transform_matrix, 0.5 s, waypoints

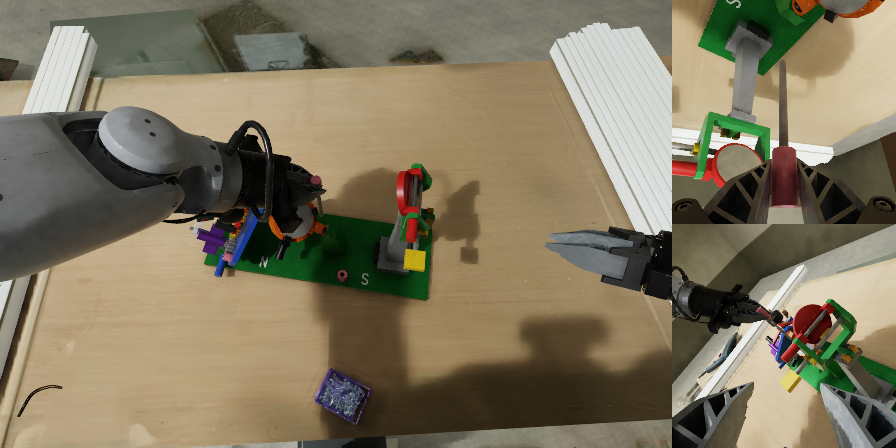R 278 -246 341, 47 81 -35, 53 -58 -62, 42. L 409 20 282, 31 -68 -66, 91 41 0, 15. Camera 101 15 757, 46 -2 -89, -5 -100 0
right matrix: 0.706 0.526 0.475 0.278 -0.113 -0.577 0.809 -0.246 0.700 -0.624 -0.348 0.341; gripper: 0.042
left matrix: -0.269 0.914 0.305 0.409 0.605 0.407 -0.684 0.020 -0.749 0.001 -0.662 0.282; gripper: 0.015

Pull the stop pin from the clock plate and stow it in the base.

right matrix: 0.705 0.527 0.474 0.278 -0.113 -0.577 0.809 -0.246 0.700 -0.624 -0.347 0.341; gripper: 0.041
left matrix: -0.211 0.953 0.216 0.369 0.667 0.302 -0.681 -0.018 -0.714 0.000 -0.700 0.133; gripper: 0.000
